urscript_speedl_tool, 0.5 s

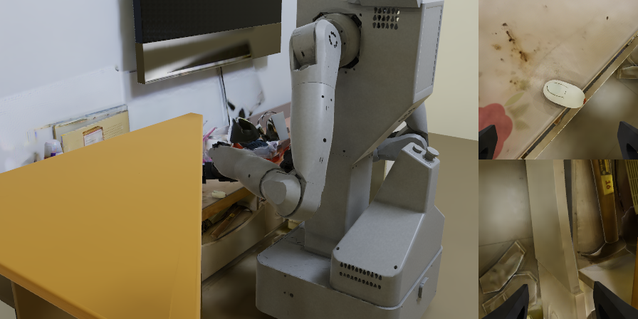R 117 874 1953, -46 88 15, -69 -46 56, 48. L -77 729 1775, -10 71 69, 99 1 13, 89. Camera 1081, 0 34 94, 100 0 0

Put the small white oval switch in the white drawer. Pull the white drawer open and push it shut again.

speedl(in_tool([0.005, -0.009, 0.015, 0.02, 0.00, -0.06]), a=5) # right
rq_move(117) # right
speedl(in_tool([-0.002, 0.004, 0.006, -0.05, -0.02, 0.02]), a=5) # left
rq_move(3) # left
